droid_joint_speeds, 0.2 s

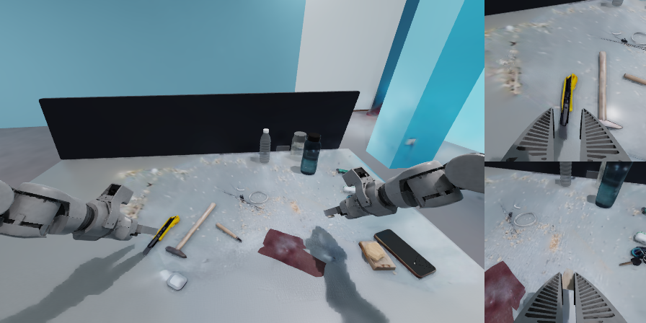R joints -71 -86 -8 -123 100 -46 -22, 383 -294 95, 57 18 -80, 31 -95 0, 21. L joints 99 70 -28 -127 -93 62 23, 324 335 92, 55 -15 -82, -26 -96 -1, 50. Base. Camera -119 25 607, 86 -1 -51, -2 -100 -1

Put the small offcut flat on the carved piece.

[-1.15, -0.07, 1.16, 0.02, -0.19, 0.01, 0.24, 0.86, 0.00, 0.00, 0.00, 0.00, 0.00, 0.00, 0.00, 0.58, 0.000, 0.000, 0.00]
